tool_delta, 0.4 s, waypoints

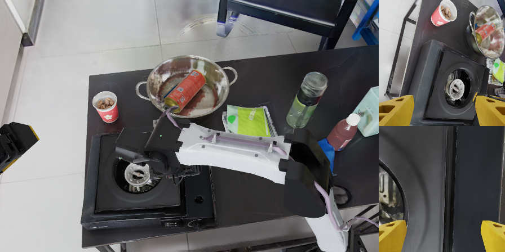R -32 702 353, 9 92 39, 99 -13 10, 67. L -336 539 312, 30 71 63, 77 -58 28, 56. Camera 826, 0 83 56, 100 0 0

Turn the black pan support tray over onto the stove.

R530563400507504502518 L500500500500500500501
